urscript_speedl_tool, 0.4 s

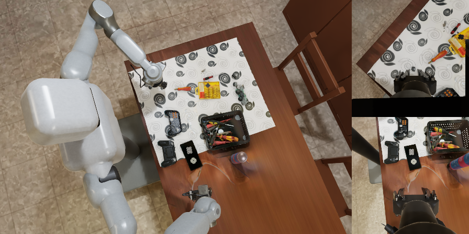R 116 1333 -78, -4 98 20, 98 0 18, 70. L -82 1406 507, 10 98 17, 86 0 -50, 32. Camera 1454, 0 98 22, 100 0 0

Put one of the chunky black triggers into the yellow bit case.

speedl(in_tool([0.000, 0.000, 0.000, 0.00, 0.00, 0.00]), a=5) # right
rq_move(54) # right
speedl(in_tool([-0.003, 0.000, 0.028, 0.01, 0.00, -0.07]), a=5) # left
rq_move(167) # left
